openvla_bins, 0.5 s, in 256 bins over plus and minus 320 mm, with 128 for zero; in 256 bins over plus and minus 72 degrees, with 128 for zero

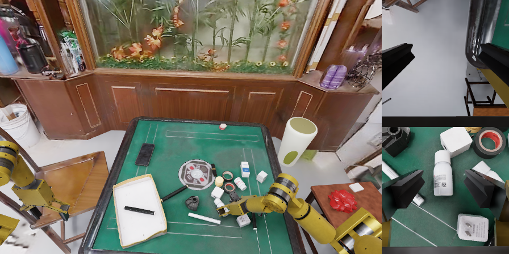R 151 352 994, -26 34 91, 88 -30 36, 61. L -518 346 842, -5 75 66, 100 6 1, 91. Camera 975, 3 -74 -67

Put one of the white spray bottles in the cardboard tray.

127 137 135 127 128 129 60 128 128 128 128 128 128 254
